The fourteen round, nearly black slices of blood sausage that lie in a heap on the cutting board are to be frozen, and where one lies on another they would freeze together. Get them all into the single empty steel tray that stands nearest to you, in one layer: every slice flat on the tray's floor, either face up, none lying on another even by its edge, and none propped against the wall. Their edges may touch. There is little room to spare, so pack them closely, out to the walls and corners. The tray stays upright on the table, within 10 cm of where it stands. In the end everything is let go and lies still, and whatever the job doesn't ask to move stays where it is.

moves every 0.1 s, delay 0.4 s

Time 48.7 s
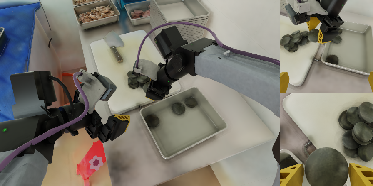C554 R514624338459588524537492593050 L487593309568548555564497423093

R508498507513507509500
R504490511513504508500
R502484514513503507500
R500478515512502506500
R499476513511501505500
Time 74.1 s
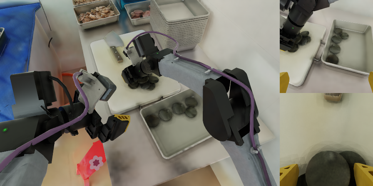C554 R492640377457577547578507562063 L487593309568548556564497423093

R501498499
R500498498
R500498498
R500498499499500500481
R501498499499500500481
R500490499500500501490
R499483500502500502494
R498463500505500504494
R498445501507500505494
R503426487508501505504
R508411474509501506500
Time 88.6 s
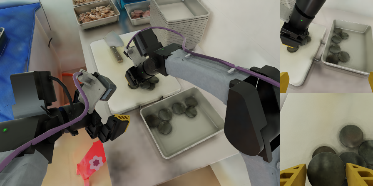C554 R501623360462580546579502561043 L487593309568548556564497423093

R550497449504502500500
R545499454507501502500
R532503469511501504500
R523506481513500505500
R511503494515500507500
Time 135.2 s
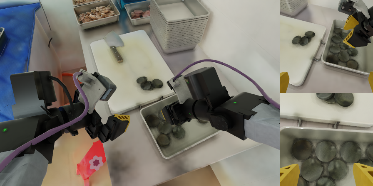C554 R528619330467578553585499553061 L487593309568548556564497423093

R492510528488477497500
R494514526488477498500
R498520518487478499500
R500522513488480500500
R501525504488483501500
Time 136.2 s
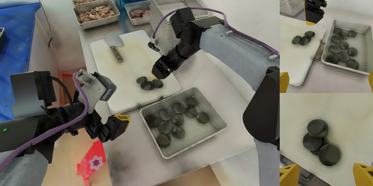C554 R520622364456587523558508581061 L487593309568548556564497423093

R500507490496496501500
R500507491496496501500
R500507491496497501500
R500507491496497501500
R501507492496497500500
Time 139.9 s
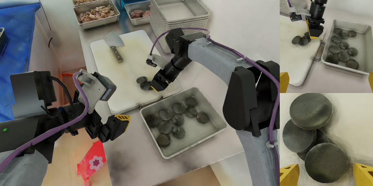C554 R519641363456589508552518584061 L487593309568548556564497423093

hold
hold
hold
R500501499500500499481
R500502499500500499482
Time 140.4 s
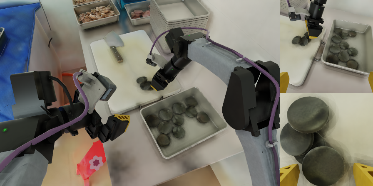C554 R519641364456589509552517584061 L487593309568548556564497423093

R499493499501500500490
R499485499502500501494
R498466500506500502494
R498446502510500503494
R511429488511501501504
R523410474513502498500
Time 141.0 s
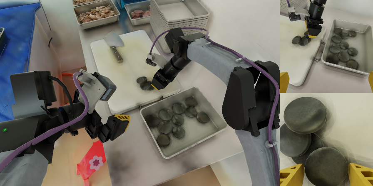C554 R519642364456589510552516584049 L487593309568548556564497423093

R537410455511503494500
R545420444509504492500
R551448433504504489500
R554472428499504487500
R553490430499503487500
R551497433501503488500
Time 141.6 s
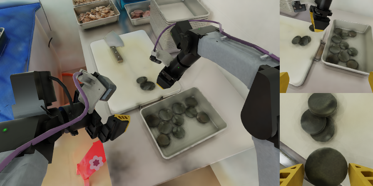C554 R528623350464592517555506583049 L487593309568548556564497423093

R542501449507502492500
R531502467512502497500
R519501488517501501500
R512501499518501504500
R507495505517500504500
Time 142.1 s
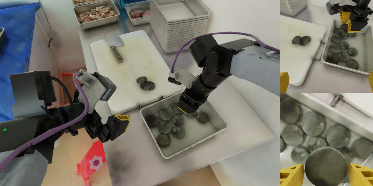C554 R545627323480598509558505581049 L487593309568548556564497423093

R505489508516500505500
R503483510514500504500
R503480509512500504500
R502479508510500503500
R503480505509500503500
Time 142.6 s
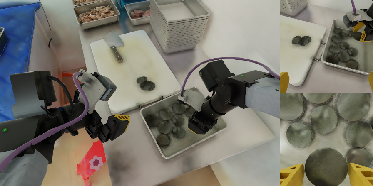C554 R550636316481597516558498581049 L487593309568548556564497423093

R504480504508500503500
R504480503508500503500
R503482503507500502500
R500487501505500502500
R499493500
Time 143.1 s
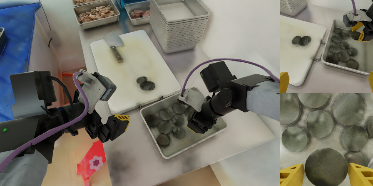C554 R550635318480596520558495581049 L487593309568548556564497423093

hold
hold
hold
hold
R498507500498502500500
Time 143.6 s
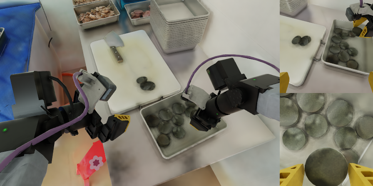C554 R550631319478594526558491581049 L487593309568548556564497423093

R496514501496504500500
R495526501492507499500
R496538502489509498500
R497543501488507497500
R497539500490505496500
R497529500493503497500
R497524499494503497500
R498518499495502497500
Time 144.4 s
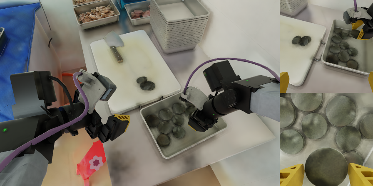C554 R550638319480596521563496578049 L487593309568548556564497423093

R499515498496502497500
R499512498496502498500
R499512497496502498500
R500512497496502498500
R500512497496502497500
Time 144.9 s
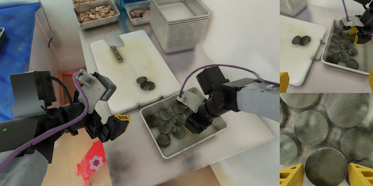C554 R549643320481597517564499577049 L487593309568548556564497423093

R500510497496501498500
R500506498
hold
hold
hold
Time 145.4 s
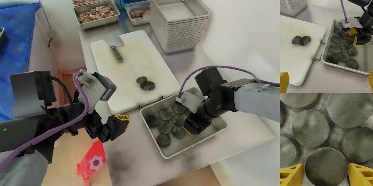C554 R549646319482597515564500577049 L487593309568548556564497423093

R499498503502500500500
R499498506
R498497508504500500500
R498497510505500501500
R497497509504500501500
R498497507503500501500
R498497505502500500514
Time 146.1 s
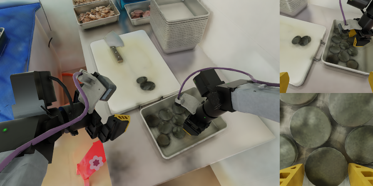C554 R549646319483597514565500576049 L487593309568548556564497423093

R498497505
R498491505504500501500
R498484506506500502491
R497469507510500503491
R497454508514500505494
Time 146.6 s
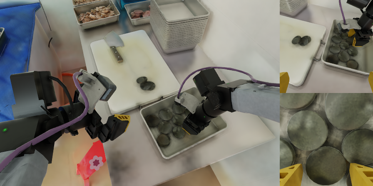C554 R549646320483597516565499576062 L487593309568548556564497423093

R488439523516502506508
R479434534515505506508
R466440550511508506505
R459450557506511505500
R454472557500514504500
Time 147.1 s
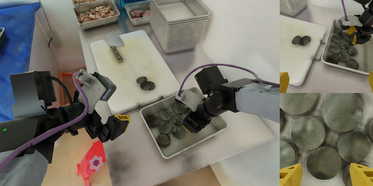C554 R548638323480595525566494575056 L487593309568548556564497423093

R453488553497515503500
R452498546496516503500
R451500543497517504500
R455505536497517504500
R458509529497516504500
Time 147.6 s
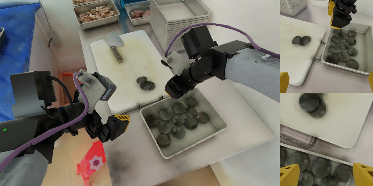C554 R529619349476588540574490567061 L487593309568548556564497423093

R468515520496514502500
R475518514496512501500
R489519506495508499500
R499519501495506498500
R505511499497504498500
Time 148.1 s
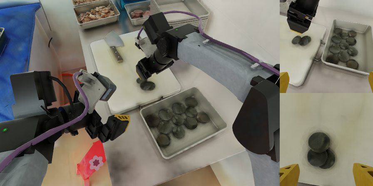C554 R507621365477587543584496554061 L487593309568548556564497423093

R505505500499503498500
R504502501
R504502501
R503502500
R503502500
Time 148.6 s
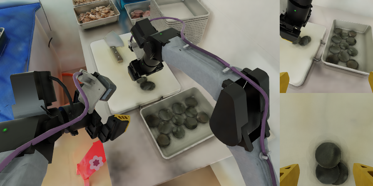C554 R504627366479589541587498548061 L487593309568548556564497423093

R503502500
R502502500
R502502500
hold
hold
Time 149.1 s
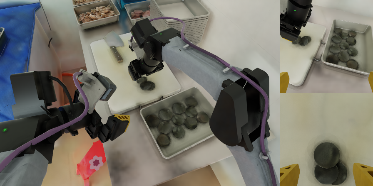C554 R504627367481589541588497548061 L487593309568548556564497423093

hold
hold
hold
hold
hold
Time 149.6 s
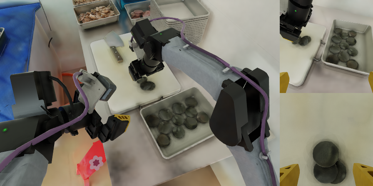C554 R505628366481589541588497547061 L487593309568548556564497423093

hold
R500504504
R500508508500500501500
R498516510
R496521511
R497522509
R497518509501500502500
R497512509
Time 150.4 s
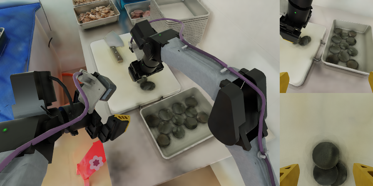C554 R504630367482590540588497547061 L487593309568548556564497423093

R499513506500500502500
R500514504
R500515503
R500510503
R499506503
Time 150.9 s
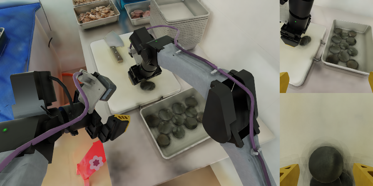C554 R503637368483591539588497547061 L487593309568548556564497423093

R499506503
R499506502
R499506502
R500506502
R500505501
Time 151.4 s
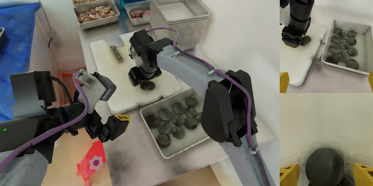C554 R504639368483591538588496547061 L487593309568548556564497423093

R499503501
hold
R498499500
R498499499
hold
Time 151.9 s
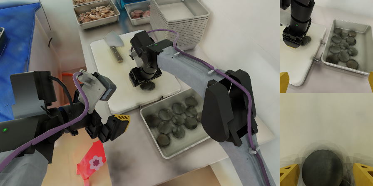C554 R505641369483591538588497547061 L487593309568548556564497423093

hold
hold
R500500499499500499480
R500500499499500499480
R500492500501500500489
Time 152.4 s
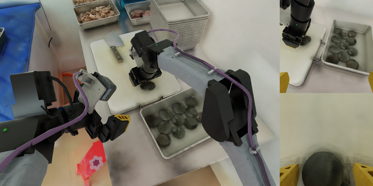C554 R504640369482591539588497547061 L487593309568548556564497423093

R499485500502500501495
R499466502505500503495
R498448503508500505495
R514429495508500505505
R529411487509501504500
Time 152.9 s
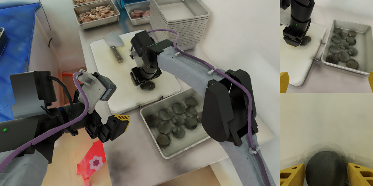C554 R504640369482591539588498547047 L487593309568548556564497423093

R549409473506502503500
R561417465504502501500
R567442453499501498500
R565463446495500496500
R561480439492499495500
R558485435492499496500
R555489431493499497500
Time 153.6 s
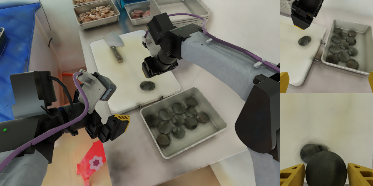C554 R521617361482589542590498543047 L487593309568548556564497423093

R553491430495499498500
R547498432497499499500
R543506434
R532513450503499501500
R521514468509498503500
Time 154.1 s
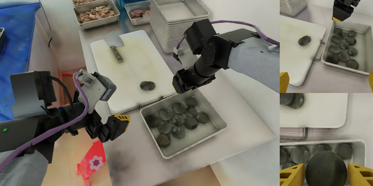C554 R545618336489595531591498540047 L487593309568548556564497423093

R510511488513498504500
R505507498516497504500
R502500505516498504500
R500495508515498503500
R499489510512498503500
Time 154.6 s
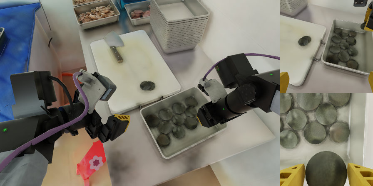C554 R560628313490596526592499539047 L487593309568548556564497423093

R499487509510498502500
R499486507508499502500
R499487504506499502500
R500488503506499501500
R500488502506499501500
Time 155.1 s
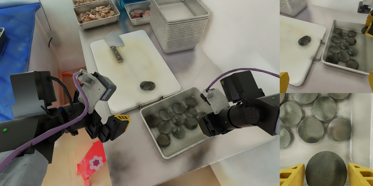C554 R560632314488593535592497540047 L487593309568548556564497423093

R500490502505499501500
R500494501
hold
hold
hold
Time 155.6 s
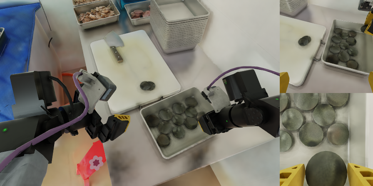C554 R560629314486591539591496540047 L487593309568548556564497423093

R500508500497500499500
R500515501495500499500
R499527502492500498500
R499538502488500497500
R499540500488499497500
R499535499489499497500
R499526500492499498500
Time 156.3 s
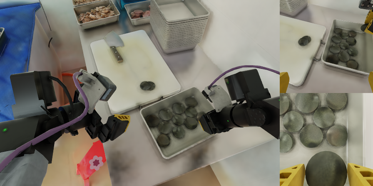C554 R560630315487591538591497541047 L487593309568548556564497423093

R499520500494500499500
R499514500496500499500
R500509499497500499500
R500508498497500499500
R500509497496500499500
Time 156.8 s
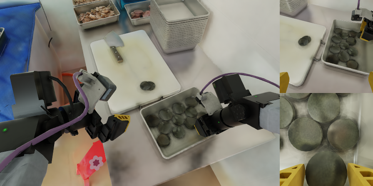C554 R560642315489596527591499542047 L487593309568548556564497423093

R500509496496500499500
R501509496496500499500
R500507496496500499500
R500505497
R500502498
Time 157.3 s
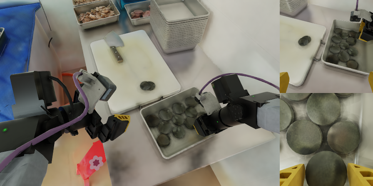C554 R560642316489595528591498542047 L487593309568548556564497423093

hold
hold
hold
R499499501500500501500
R498498502
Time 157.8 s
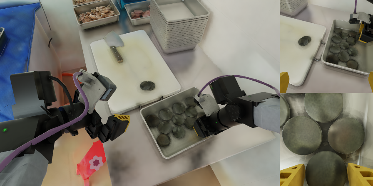C554 R560644315490596525591499542047 L487593309568548556564497423093

R497498503501500502500
R497498504
R497497504
R497497505
R498497505502500501514
R498497505
R496491506504499502500
R494486507506499502491
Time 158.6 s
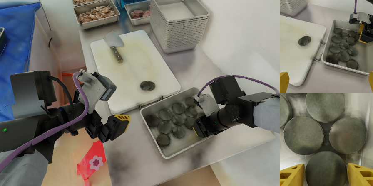C554 R560644315489596525591500542047 L487593309568548556564497423093

R492473509511498503491
R489461511515498504495
R481447522518497505510
R475442531517497504510
R466443545513498502506
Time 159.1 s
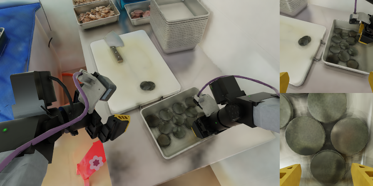C554 R559644315488596525591500542052 L487593309568548556564497423093

R460447552509499501500
R456464553503501498500
R457478550499503496500
R457489544497504494500
R457493541497504494500
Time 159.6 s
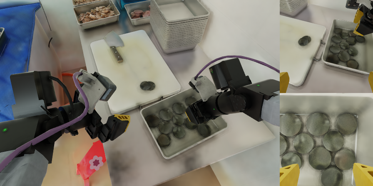C554 R547623329480588543588497548061 L487593309568548556564497423093

R456500536498504494500
R456505532498504493500
R461512524497505493500
R465515519498505493500
R475518511497505493500
